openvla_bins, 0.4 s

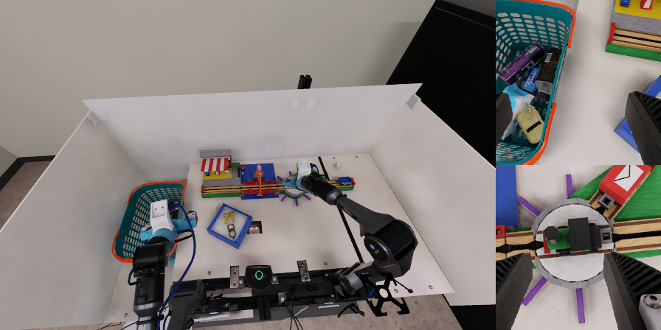R 233 86 883, 3 9 100, 100 1 -3, 56. L -260 191 669, -15 -10 98, 97 -19 13, 90. Camera 866, -1 -62 -79

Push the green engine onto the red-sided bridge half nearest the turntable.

129 127 129 130 126 125 155 128 128 128 128 128 128 247
